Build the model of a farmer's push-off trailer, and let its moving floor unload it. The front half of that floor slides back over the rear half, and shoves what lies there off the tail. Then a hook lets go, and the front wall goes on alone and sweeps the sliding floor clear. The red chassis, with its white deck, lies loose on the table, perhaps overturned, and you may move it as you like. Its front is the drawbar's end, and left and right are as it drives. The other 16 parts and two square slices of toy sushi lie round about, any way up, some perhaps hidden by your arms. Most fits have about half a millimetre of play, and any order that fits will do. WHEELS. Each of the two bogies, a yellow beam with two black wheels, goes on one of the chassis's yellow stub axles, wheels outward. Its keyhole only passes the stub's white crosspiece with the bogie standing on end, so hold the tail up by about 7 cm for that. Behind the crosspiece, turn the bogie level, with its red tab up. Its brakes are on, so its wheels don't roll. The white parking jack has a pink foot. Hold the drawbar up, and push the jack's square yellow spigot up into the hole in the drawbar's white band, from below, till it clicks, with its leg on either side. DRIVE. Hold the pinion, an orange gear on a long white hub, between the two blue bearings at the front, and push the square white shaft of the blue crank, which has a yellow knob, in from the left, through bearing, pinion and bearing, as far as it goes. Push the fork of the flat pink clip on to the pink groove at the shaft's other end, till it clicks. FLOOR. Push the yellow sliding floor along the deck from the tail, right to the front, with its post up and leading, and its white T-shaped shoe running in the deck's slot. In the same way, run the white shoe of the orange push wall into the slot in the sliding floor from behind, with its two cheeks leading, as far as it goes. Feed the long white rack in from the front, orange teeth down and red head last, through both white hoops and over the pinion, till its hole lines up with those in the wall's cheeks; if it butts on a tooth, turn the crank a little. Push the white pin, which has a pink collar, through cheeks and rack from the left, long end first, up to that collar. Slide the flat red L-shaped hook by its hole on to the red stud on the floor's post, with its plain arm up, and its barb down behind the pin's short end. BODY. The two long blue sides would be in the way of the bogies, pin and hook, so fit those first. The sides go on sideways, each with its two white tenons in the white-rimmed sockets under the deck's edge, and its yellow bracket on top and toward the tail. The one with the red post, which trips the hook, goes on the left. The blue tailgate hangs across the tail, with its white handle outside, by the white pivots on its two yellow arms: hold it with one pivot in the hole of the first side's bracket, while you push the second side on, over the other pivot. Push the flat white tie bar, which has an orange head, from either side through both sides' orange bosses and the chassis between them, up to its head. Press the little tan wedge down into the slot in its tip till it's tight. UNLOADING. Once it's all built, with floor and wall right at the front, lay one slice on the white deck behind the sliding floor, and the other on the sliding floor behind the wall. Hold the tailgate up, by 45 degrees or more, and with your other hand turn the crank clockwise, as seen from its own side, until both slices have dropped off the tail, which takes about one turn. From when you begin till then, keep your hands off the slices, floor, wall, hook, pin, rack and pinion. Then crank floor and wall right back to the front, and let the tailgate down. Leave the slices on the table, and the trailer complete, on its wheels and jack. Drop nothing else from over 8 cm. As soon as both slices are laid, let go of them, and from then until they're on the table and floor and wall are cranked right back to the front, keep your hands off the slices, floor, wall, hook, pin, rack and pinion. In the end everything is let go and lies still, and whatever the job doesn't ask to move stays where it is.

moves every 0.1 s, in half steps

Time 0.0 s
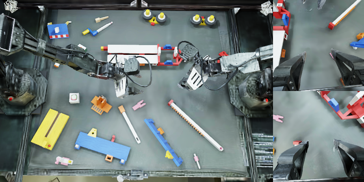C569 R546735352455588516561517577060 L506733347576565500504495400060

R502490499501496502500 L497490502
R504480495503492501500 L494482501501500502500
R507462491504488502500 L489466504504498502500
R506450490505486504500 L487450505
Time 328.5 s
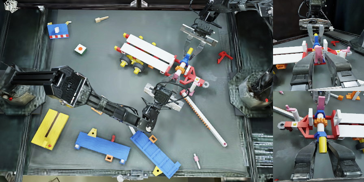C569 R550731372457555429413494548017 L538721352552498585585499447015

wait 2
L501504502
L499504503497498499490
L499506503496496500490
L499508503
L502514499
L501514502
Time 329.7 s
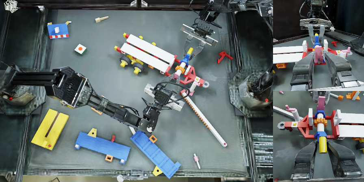C569 R550731372457555429413494548017 L538721352551497586586498449015

L501528502
L501526502
L500528500
L500528500
L500528500
L502528499
L502528499
L500528500
L501526502
L501530502
L502524503495502503490
L504518502493504504490
L504518500493504504490
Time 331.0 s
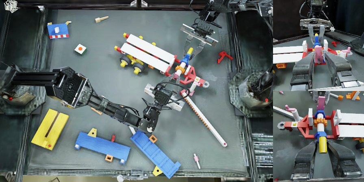C569 R550731372456555429413494548017 L538721352551497586586498449015

L505518497495504503490
L502520496
L500520493
L498520497
L496520498
L496522500
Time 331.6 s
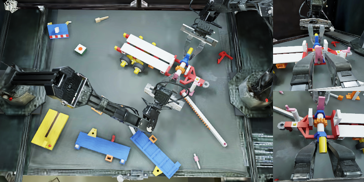C569 R550731372456555429413494548017 L538721352552498586586498448015

L496520505
L499520505
L503522505
L505522504
L505524501
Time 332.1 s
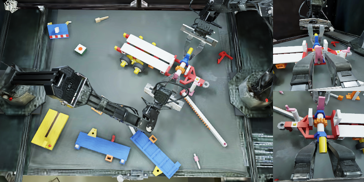C569 R550731372456555429413494548017 L538721352552498585585498448015

L504526500
L502526496
L501526497
L500528500
L501530502
L501534502
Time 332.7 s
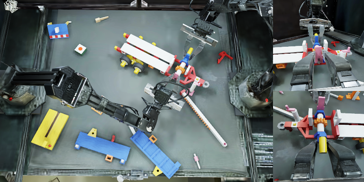C569 R550731372456555429413494548017 L538721352552498586586498448015

L500538500
L500540500
L500542500495502503490
L502546499493502504490
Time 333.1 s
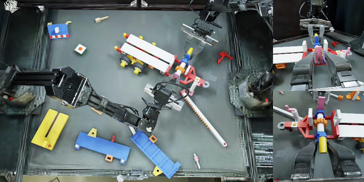C569 R550731372456555429413494548017 L538721352552497586586497448015

L500546500494502506490
L502542499494502506490
L500544500494500506490
L502542499494502506490
L501544502494502506490
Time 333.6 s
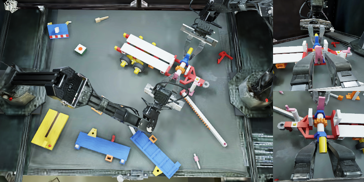C569 R550731372456555429413494548017 L538721352551496586586497449015

L501544502494502506490
L500544500494502506490
L500544500494502506490
L500542500494502506490
L502536499496502505490
L500530500496502505490
L499524503498500504490
L500518504
L501512502497500502490
L501506502498500501490
L500500500
L499492498499500503490
L499492498
L499494498
L500496500
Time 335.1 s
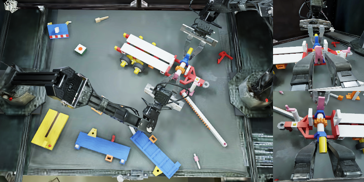C569 R550731372457555429413494548017 L538721352552496586586499448015

L500494500
L500494500
L499494498
L500494500
L498496501
L500494500
L500496500
L500496500
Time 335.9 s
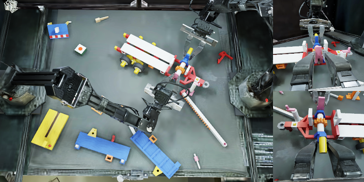C569 R550731372457555429413494548017 L538721352551497586586499449015

L498494501
L500494500
hold
L500496500
hold
L500494500
L499494498503500498490
L499490498
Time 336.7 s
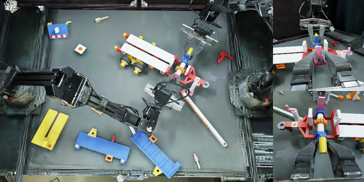C569 R550731372457555429413494548017 L538721352551497586586499449015

L498490497505498497490
L499490498
L500494500
L501494502
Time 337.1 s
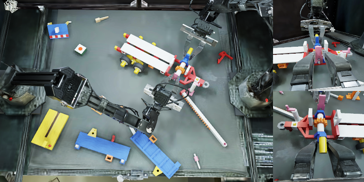C569 R550731372457555429413494548017 L537721351551496586586499449015

L503494501
L503496501
L503496501
hold
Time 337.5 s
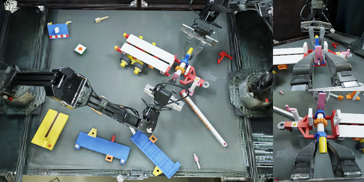C569 R550731372457555429413494548017 L537719351550495586586498449015

hold
L500506500
hold
hold
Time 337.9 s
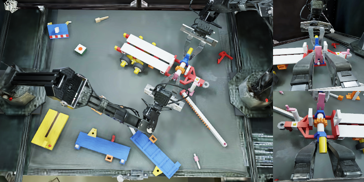C569 R550731372457555429413494548017 L538720351551495586586498449015

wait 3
L501504502497500502490
L504504502495500503490
L503504505493500504490
L501504506495500503490
L500502504
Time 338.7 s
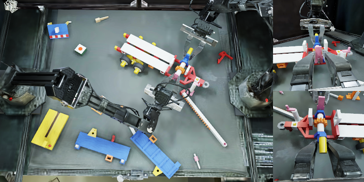C569 R550731372457555429413494548017 L538721351551498586586499449015

L500502504
L502506503
L500508504
L500510504
L500510504
L502514503
L501516502
L501518502
L499522503
L500524504
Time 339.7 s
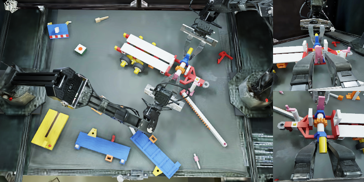C569 R550731372457555429413494548017 L538721351550497586586499449015

L500500500500500500490
L500500500
hold
hold
hold
L501502502
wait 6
L501498502
L501494502
L500492504
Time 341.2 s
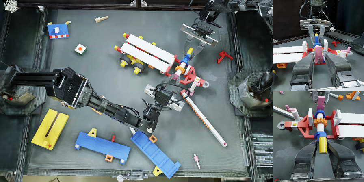C569 R550731372457555429413494548017 L538721351551496586586499449015

L499488503
L501488502
L501488502
L499488503
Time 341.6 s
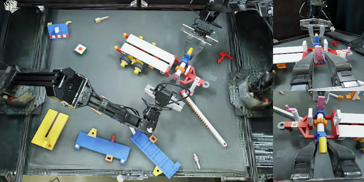C569 R550731372457555429413494548017 L538721351551497586586500449015

L500490500
L500490500
L500488500
L499490503
L499490503
L500492500
L500490500
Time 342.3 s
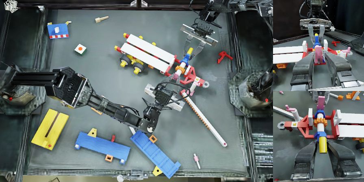C569 R550731372457555429413494548017 L538721352551498586586499449015

L500492500
L500494500
hold
hold
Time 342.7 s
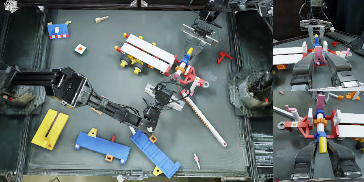C569 R550731372457555429413494548017 L538720352551497586586499449015

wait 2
L498502501
L498504501
L499504503
L499506503
L500506500
L499508503
L500510500
L500510500
L500514500
L501514502
L500516500
L500518500
L498520501
L500520500
L498522501
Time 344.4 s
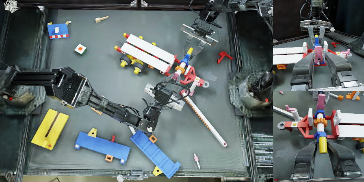C569 R550731372457555429413494548017 L538720352551497586586498449015

L502522499
L500526500
L500526500
L500526500
L500526500
L500524500
L500526500
L500516500
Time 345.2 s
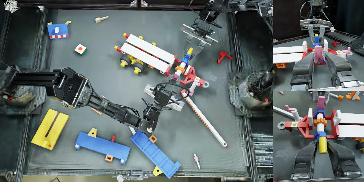C569 R550731372457555429413494548017 L538721352551496586586498449015

L500514500
L500500500500500500490
L500500500
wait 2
L500500500
L500496500
L501494502
L501494502
L501492502
L501494502
L501494502
L501494502
L501490502
L501494502
L501492502
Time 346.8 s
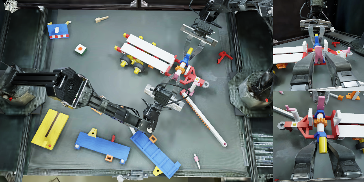C569 R550731372457555429413494548017 L538721352551496586586499449015

L503492501
L501494502
L501492502
L500494500
L500494500
L500494500
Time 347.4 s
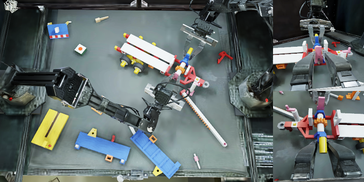C569 R550731372457555429413494548017 L538721352551496586586499449015

L500496500
L500496500
L499496498
L500496500
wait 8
L500502500
L500508500
L500508500
L500510500
L500512500
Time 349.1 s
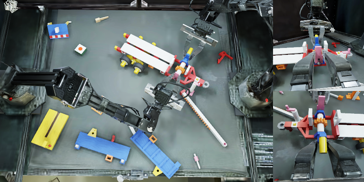C569 R550731372457555429413494548017 L538721352551496586586498449015

L500512500
L500514500
L500516500
L500516500
L500518500
L500518500
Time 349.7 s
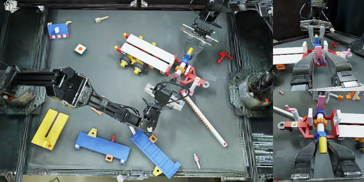C569 R550731372457555429413494548017 L538721352551496586586498449015

L501520497
L500522500
L500524500
L500526500
L500526500
L501528497
L501526497
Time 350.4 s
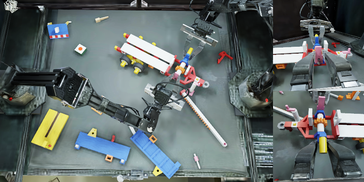C569 R550731372457555429413494548017 L538721352551496586586497449015

L500528500
L502526499
L502526499
L502526499
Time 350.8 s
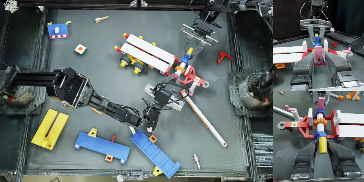C569 R550731372457555429413494548017 L538722352551495586586498449015

L501526497
L501524497
L499526498
L501524497
L501526497
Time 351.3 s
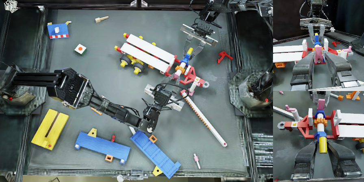C569 R550731372457555429413494548017 L538723352551495586586498449015

L501518497
L501510497
L500508500
L500506500
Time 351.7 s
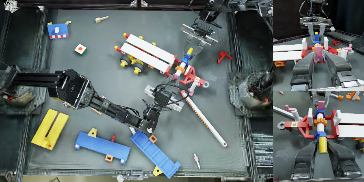C569 R550731372457555429413494548017 L538724352551495586586498449015

L500504500
L500504500
L500500500
L500500500
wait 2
R500500500500500500514 L500500500500500500514
R500500500500500500510 L500500500500500500510
R500500500500500500508 L500500500500500500508
L500492500
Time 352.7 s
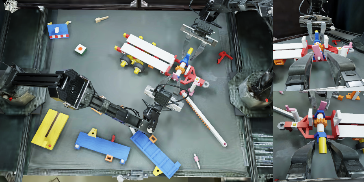C569 R550731372457555429413494548027 L538725352551497586586499449025

L500490500
L500492500
L500494500
L500494500
